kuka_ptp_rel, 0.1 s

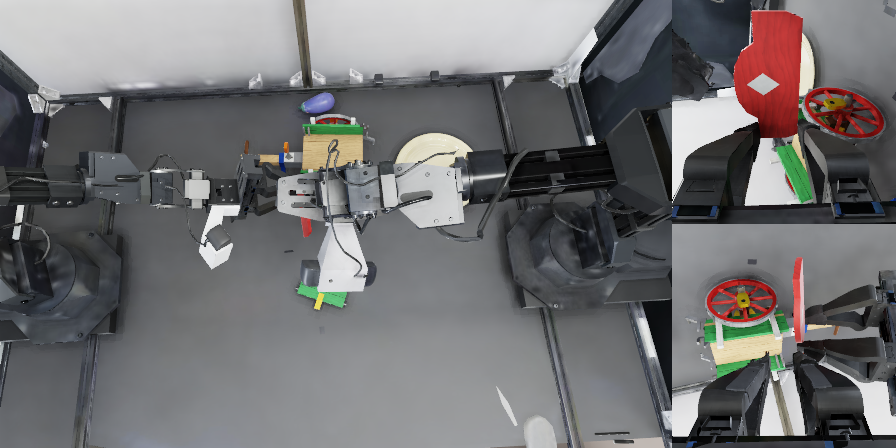R joints 0 9 -1 -21 70 -83, 75 -17 220, 34 23 -91, 0 97 25, 17. L joints 19 -1 46 35 -26 58, 107 23 168, 7 -92 -37, -14 36 -92, 29. Camera -162 -30 810, 31 -1 -95, -6 -100 -1

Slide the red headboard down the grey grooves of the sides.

R: GRIP(17.6)
L: PTP_REL {A1 0.33, A2 0.36, A3 -0.14, A4 0.09, A5 -0.99, A6 0.40}
L: GRIP(0.0)
